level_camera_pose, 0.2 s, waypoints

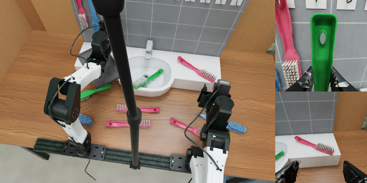R 302 695 428, 23 25 94, 97 1 -24, 57. L -104 639 743, 26 -6 96, 97 2 -26, 26. Camera 981, 0 86 51, 100 0 0
R576674357523525594597501476057 L474660436526494596597502474026

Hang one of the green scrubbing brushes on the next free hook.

R575674357523525594597501476057 L473646443518483597598499482021
